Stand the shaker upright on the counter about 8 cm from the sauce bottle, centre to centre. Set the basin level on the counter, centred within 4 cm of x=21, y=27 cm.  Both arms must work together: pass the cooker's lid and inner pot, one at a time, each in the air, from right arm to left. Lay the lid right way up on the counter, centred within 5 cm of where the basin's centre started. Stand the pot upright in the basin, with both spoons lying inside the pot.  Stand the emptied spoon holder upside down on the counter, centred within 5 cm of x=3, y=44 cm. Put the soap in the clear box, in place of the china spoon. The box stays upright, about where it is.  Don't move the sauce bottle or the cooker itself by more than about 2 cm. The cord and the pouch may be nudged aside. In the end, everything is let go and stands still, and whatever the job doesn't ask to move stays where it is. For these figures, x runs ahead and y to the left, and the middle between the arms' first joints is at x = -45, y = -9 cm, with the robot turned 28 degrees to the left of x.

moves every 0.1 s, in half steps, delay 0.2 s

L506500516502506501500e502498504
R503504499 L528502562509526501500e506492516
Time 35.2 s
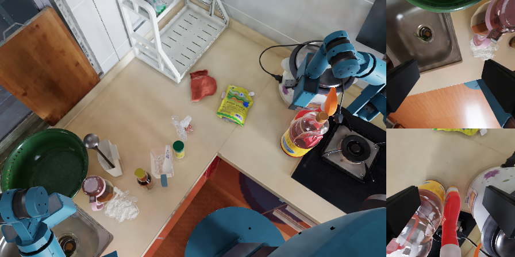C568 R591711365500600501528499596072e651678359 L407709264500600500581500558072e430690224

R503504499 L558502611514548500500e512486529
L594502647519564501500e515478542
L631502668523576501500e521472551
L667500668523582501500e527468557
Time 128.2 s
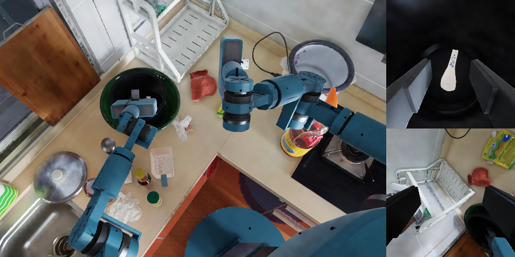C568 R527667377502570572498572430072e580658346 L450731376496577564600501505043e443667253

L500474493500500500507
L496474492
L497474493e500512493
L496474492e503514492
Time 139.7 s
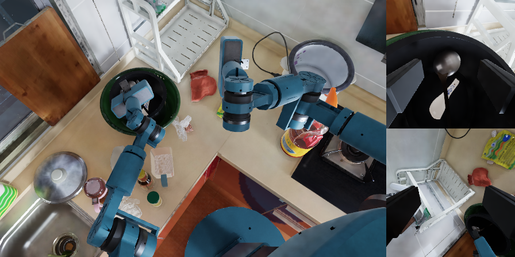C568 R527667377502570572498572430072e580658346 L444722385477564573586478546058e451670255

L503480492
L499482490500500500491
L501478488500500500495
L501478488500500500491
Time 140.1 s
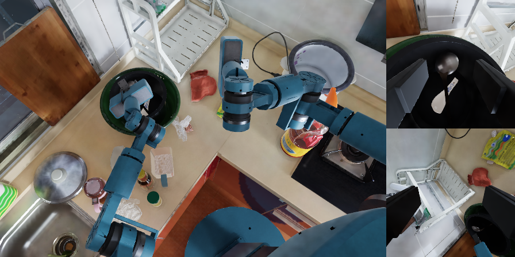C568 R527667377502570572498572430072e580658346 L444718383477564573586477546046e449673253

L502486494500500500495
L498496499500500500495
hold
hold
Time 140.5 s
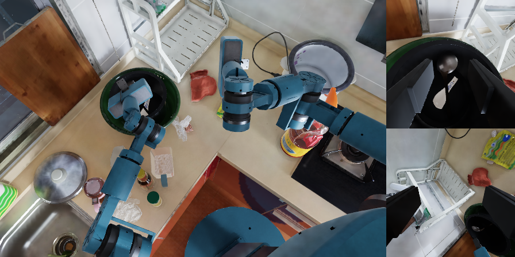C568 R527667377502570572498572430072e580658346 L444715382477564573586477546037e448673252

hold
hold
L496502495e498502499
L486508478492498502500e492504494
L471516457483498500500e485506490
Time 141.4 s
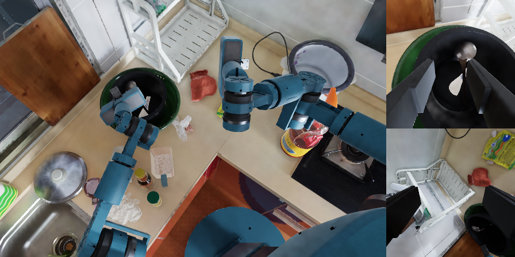C568 R527667377502570572498572430072e580658346 L436719368476576561586487550036e442675248

L473512383462516496500e462510470
L482502377463520494500e461510469
L488494378468524493500e462510467
L490490385471528493500e465510467
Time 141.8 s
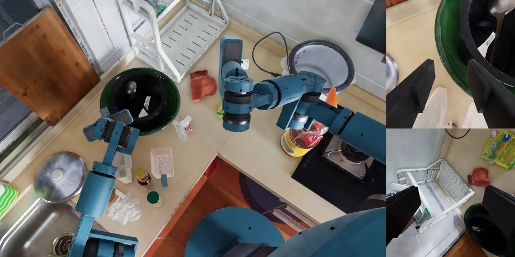C568 R527667377502570572498572430072e580658346 L431722341485591538591497542036e435677242

L492486393475526495500e472506474
L494486412479524495500e477504477
L497488433485520497500e482502483
L497492462491510499500e489502491
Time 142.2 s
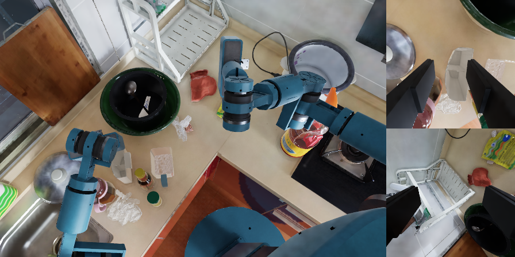C568 R527667377502570572498572430072e580658346 L430719318496598521598500522036e428679236

L499498487e497500498
hold
hold
hold
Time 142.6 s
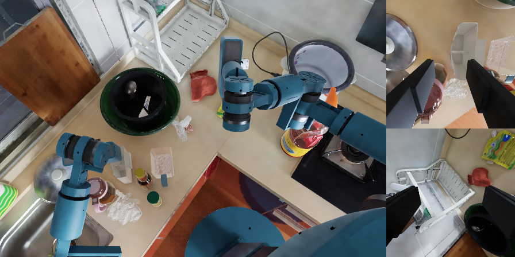C568 R527667377502570572498572430072e580658346 L430718313497599517598500517036e427680234

hold
L498528506e503510495
L499590516501502498500e513530485
L500634514500504500500e521544476
L501610503e519536482
L502548497e510514492
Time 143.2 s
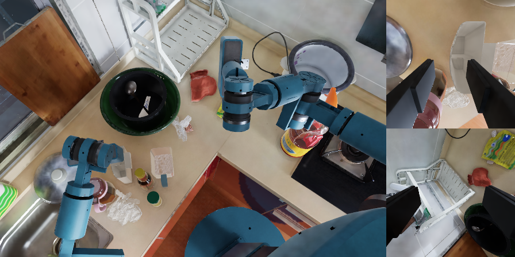C568 R527667377502570572498572430072e580658346 L429735316498598518599500516036e428683232

L501510498
hold
hold
hold
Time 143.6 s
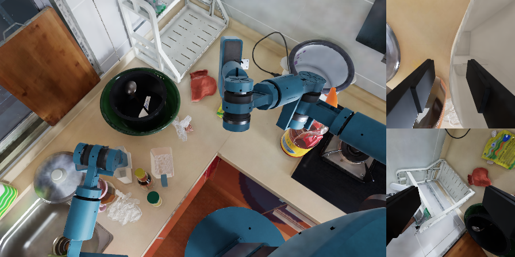C568 R527667377502570572498572430072e580658346 L429742315498599516599500516036e430687230

L500500500500500500494
L500500500500500500494
L500500500500500500489
L500500500500500500489
L500498500500500500489
L500500500500500500489
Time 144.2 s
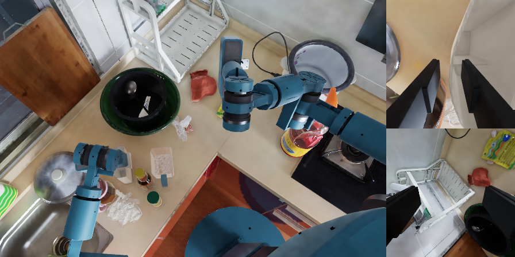C568 R527667377502570572498572430072e580658346 L429742315498599516599500516020e430687230

L500500500500500500492
L500500500500500500494
L500500500500500500495
hold
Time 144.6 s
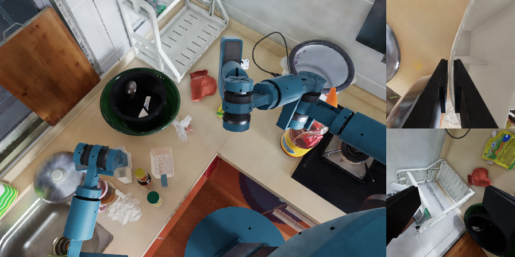C568 R527667377502570572498572430072e580658346 L429742315498599516599500516004e430687230

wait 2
L500488500500500500504
L500476500
L499478502
L499478502
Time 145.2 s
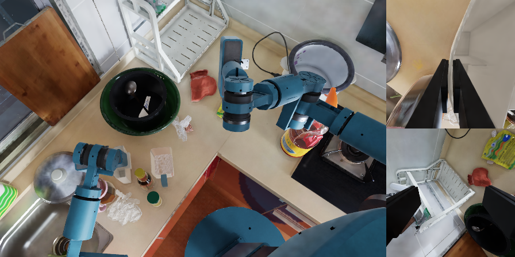C568 R527667377502570572498572430072e580658346 L429739315497599517599500515004e430686231

L500474500
L499478502
L499490502
hold
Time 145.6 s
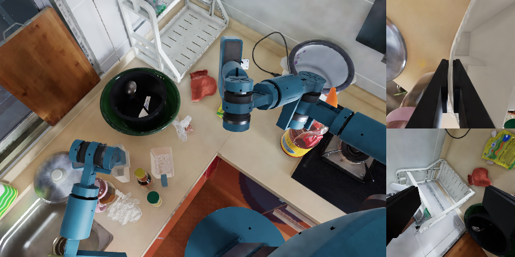C568 R527667377502570572498572430072e580658346 L429735315497599517599500515004e429685232

hold
hold
L499486504501500498500e493490503
L496448509503502492500e476468510
L494406516506502484500e459444514
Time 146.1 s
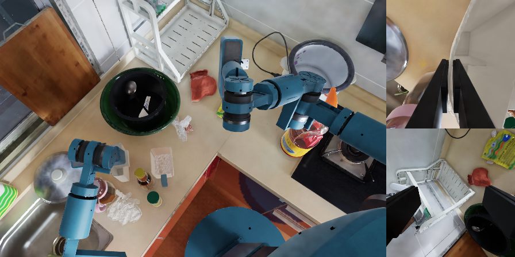C568 R527667377502570572498572430072e580658346 L429733316499599517599499515004e427682233

L493386517508502484500e452430514
L494390513509504487500e456434511
L494426506506504492500e473454508
L498470503e491480503
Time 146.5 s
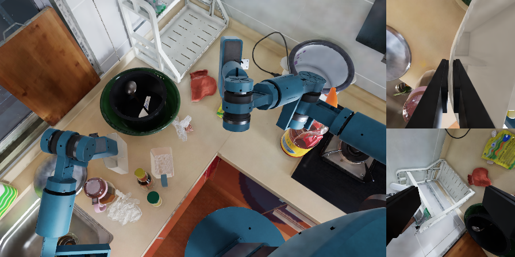C568 R527667377502570572498572430072e580658346 L429712319511597522598487512004e421672235

L499494502
hold
hold
hold
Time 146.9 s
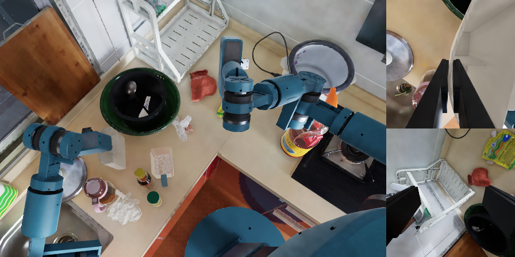C568 R527667377502570572498572430072e580658346 L428707319512597523598485512004e419668237

L547492527506502484500e509496511
L653464581518508452500e529492532
L724428607525510430500e545488545
L679426577519506443500e537490535
L571464531507502478500e516496516
L511494505
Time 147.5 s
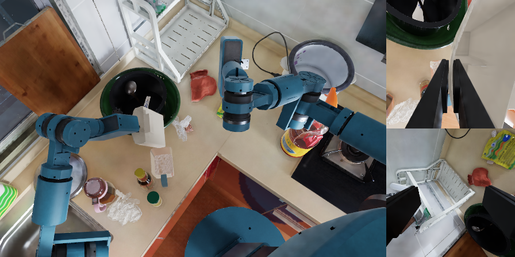C568 R527667377502570572498572430072e580658346 L466696337550580534584446501004e424667241

hold
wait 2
R496500502e502500501
R485504504499496504500e506500506
R469508506499490512500e515500513
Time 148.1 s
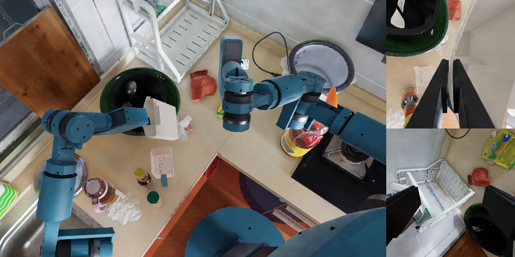C568 R526667377502570572497572430072e581658346 L467695337551579534584445501004e426666243

R458510508500486517500e521500519
R448512509498484521500e528500523
R438514502495480525500e531500526
R436516495493478529500e539500528
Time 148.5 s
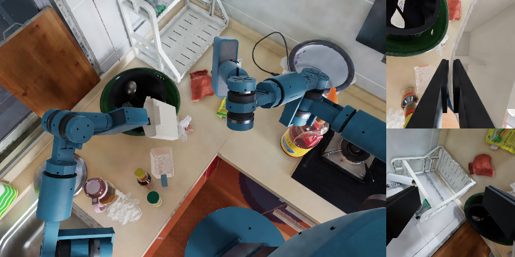C568 R516669378486569570496571429072e584658350 L467695337551579534584445501004e426666243

R434518484490476529500e540500530
R434518473487476530500e543498529
R439518461483476529500e546498528
R446518452481474528500e550498529
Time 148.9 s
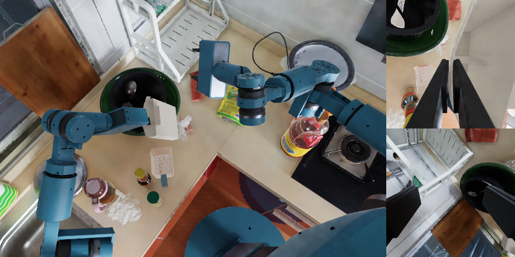C568 R500672374457568559493563423072e593658356 L467695337551579534584445501004e426666243

R455516441477474528500e553498529
R467514434473476525500e553496526
R475510430472478524500e551496525
R485508429471480522500e547496520
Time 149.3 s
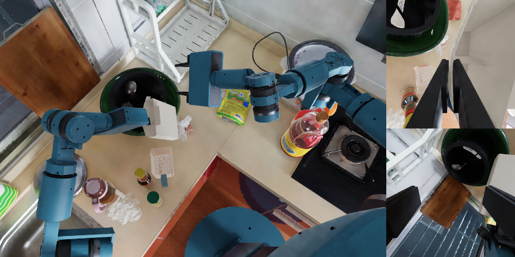C568 R489675360432564536498547412072e603657361 L467695337551579534584445501004e426666243

R493506432472482517500e545496518
R500502440474484514500e539496514
R505498446477486513500e537498513
R506498456479490510500e529498510
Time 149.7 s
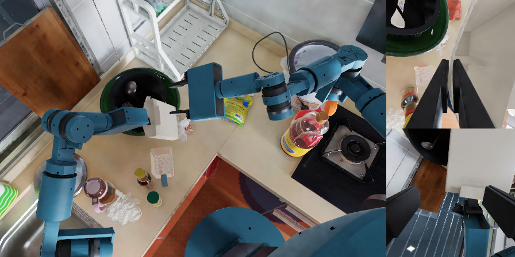C568 R487676344419558511507527404072e612656365 L467695337551579534584445501004e426666243

R507498468484494506500e520498506
R504498483492496504500e511498502
R501500496e503500502
hold
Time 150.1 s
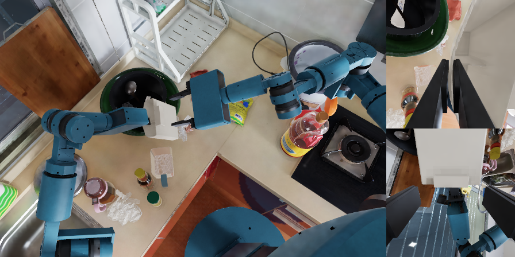C568 R488675336416554499511516402072e617656367 L467695337551579534584445501004e426666243

hold
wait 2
R474518502e480500494
R427548504e448502484
R423554506e441502480
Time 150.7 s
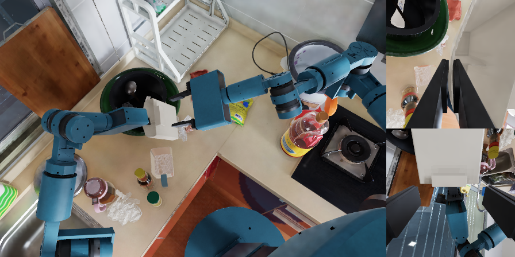C568 R486677337416554499511515402072e616656366 L467695337551579534584445501004e426666243

R464528500e471502490
R492506497
hold
hold
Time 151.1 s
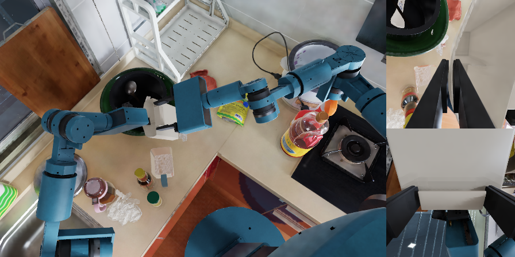C568 R476683337416554499511515402072e610656364 L467695337551579534584445501004e426666243

hold
R500500500500500500494
R500500500500500500494
R500500500500500500489
R500500500500500500489
R500500500500500500489
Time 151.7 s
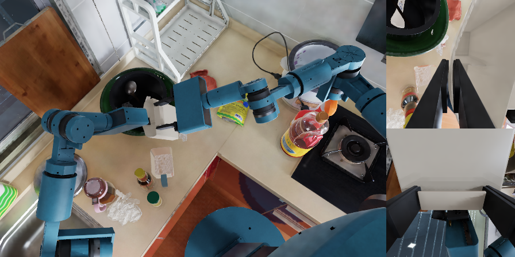C568 R476684337416554499511515402060e610656364 L467695337551579534584445501004e426666243

R500500500500502500489
R500500500500500500494
R500500500498500499494
R502500501500500500494
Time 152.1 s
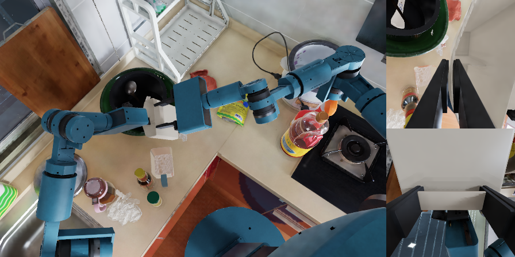C568 R476684337416554499511515402059e609657364 L467695337551579534584445501004e426666243

R500500500500500500504
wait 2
L500500500500500500521
L500500500500500500521
L500500500500500500512
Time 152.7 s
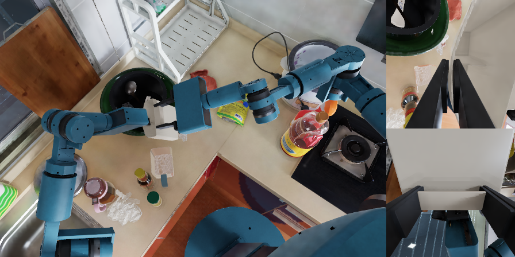C568 R476684337416554499511515402059e609657364 L467695337551579534584445501013e426666243

hold
hold
hold
L494490498500500500512
L488480497500500500512
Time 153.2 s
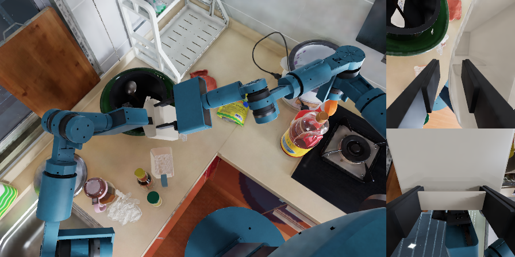C568 R476684337416554499511515402059e609657364 L467695337551579534584445501024e425666243

L484476494
L484476494
L489484498
L489484498500500500535
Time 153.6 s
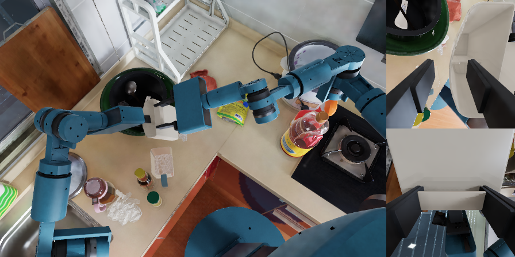C568 R476684337416554499511515402059e609657364 L464691336551579535584445501036e424664243

L488480497500500500535
L486478496500500500522
L484478494500500500507
L489484498
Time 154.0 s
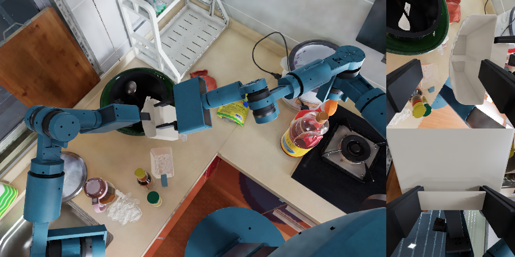C568 R476684337416554499511515402059e609657364 L462687336551579534584445501071e422661243

L497494501
hold
hold
hold
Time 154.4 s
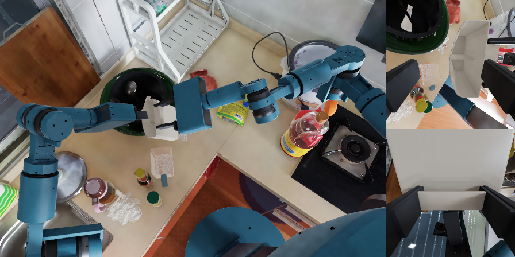C568 R476684337416554499511515402059e609657364 L460685335551579535584445501071e421660242

L498498499503498499500e498504496
L496488492507496500500e493514486
L494476484511492502500e487524477
L496468478513490502500e483532467
L496464471517490500500e481536461
L496462463519488501500e480538455
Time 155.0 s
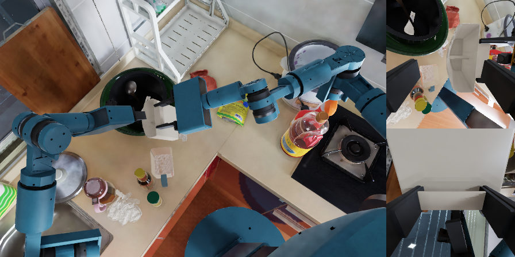C568 R476684337416554499511515402059e609657364 L459679332548576543584446502071e419664238

L498464460517488500500e483536457
L500470464514492500500e487528465
L500484478508496498500e493516478
L501494491e497506493
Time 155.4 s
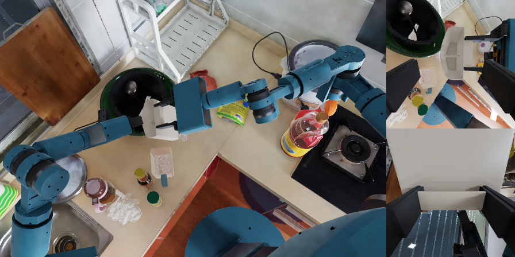C568 R476684337416554499511515402059e609657364 L459671324544570557584446502071e415671231

hold
hold
hold
hold
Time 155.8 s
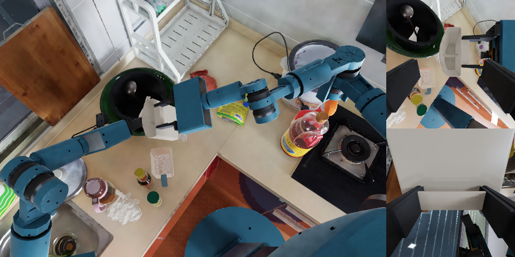C568 R476684337416554499511515402059e609657364 L459671324544569558584445501071e415672229

Re500500500
R500500500504498501500e500500500
R500502500507496500500e500500500
R502502501510492499500e502500501
R502502501514490500500e502500501
R502502501517490500500e502500501
R502502501522488500500e502500501
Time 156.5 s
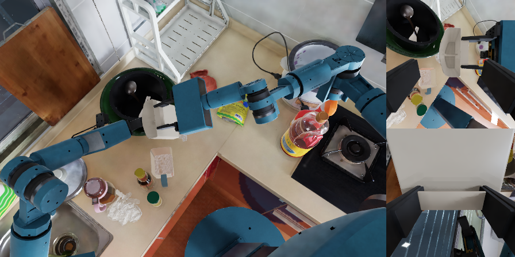C568 R476684337416554498516523404059e609657364 L459671324544569558584445501071e415672229

R502504501523486501500e504500501
R502504501524484500500e506500502
R503504502529482500500e504500501
R503504502531480501500e506500502
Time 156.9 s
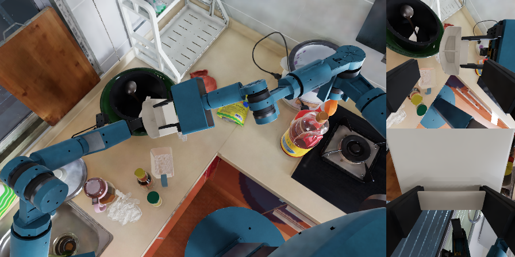C568 R476685337416555499527540412059e610657365 L459671324544569558584445501071e415672229

R503506502532480500500e506500502
R503506502533478501500e506500502
R504506501536476500500e506500502
R505506503538476501500e506500502
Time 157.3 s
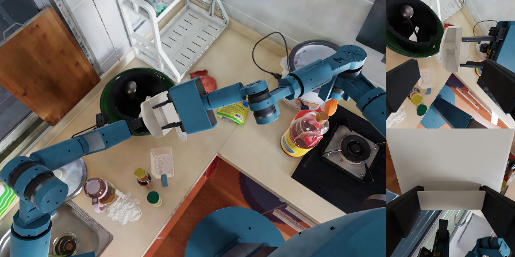C568 R477686338416554499540560431059e611656365 L459671324544569558584445501071e415672229

R503506502538476501500e506500502
R505508503539476500500e503498502
R504508501542474499500e503498502
R503508502543472500500e504500501
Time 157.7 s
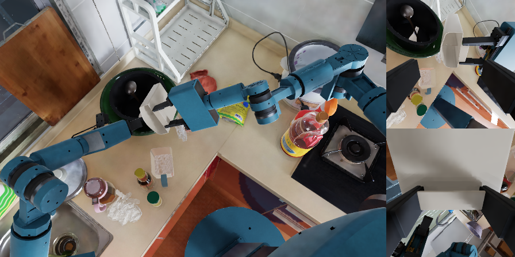C568 R478688338416554499550577461059e612656365 L459671324544569558584445501071e415672229

R503506502543472500500e506500502
R505508503543474500500e506500502
R504508501543472500500e506500502
R506508502543472500500e506500502
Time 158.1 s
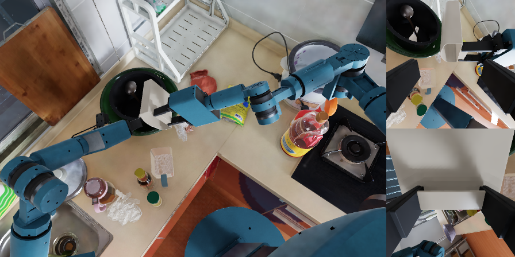C568 R479689338416554500554584501059e613656366 L459671324544569558584445501071e415672229

R506506502543472500500e508500503
R506508502543472500500e506500502
R506508502543472500500e506500502
R506508502543472500500e506500502
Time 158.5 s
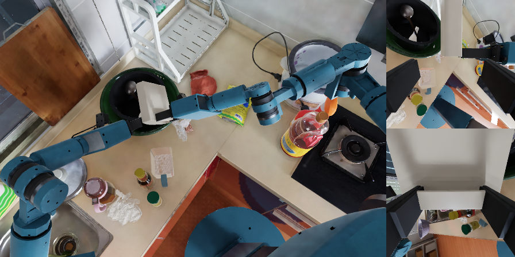C568 R480691339416554499549577541059e614656366 L459671324544569558584445501071e415672229

R503508502542472499500e504500501
R503508502542474499500e504498501
R504506501540474501500e506498502
R506506502539474500500e508500503
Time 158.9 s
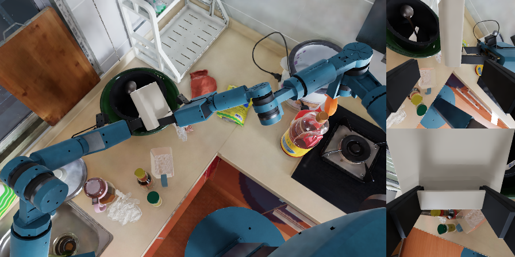C568 R481693339416554499536557574059e616656367 L459671324544569558584445501071e415672229

R506506502536476500500e506500502
R504508501536476500500e506500502
R504508501536478500500e504500501
R504506501532480500500e504500501
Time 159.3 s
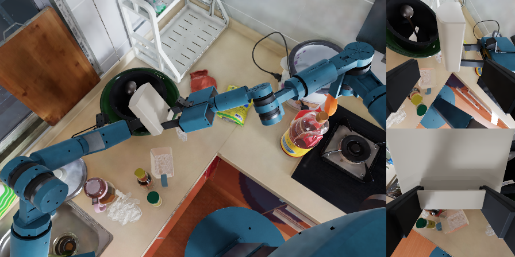C568 R482694339416555499519531593059e617656367 L459671324544569558584445501071e415672229

R504506501529480500500e506500502
R504504501528480502500e506500502
R504504501526482501500e504500501
R504504501524486500500e502500501
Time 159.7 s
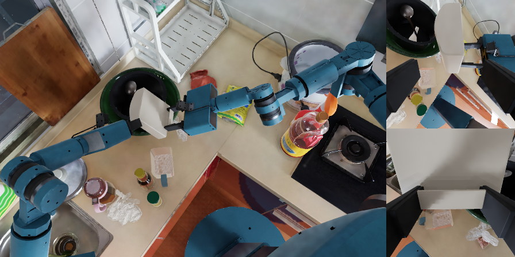C568 R483695340416554499503508600059e617656367 L459671324544569558584445501071e415672229

R503504499520488499500e502500501
R502504501517488500500e502500501
R502502501514490500500e502500501
R502502501512492501500e502500501
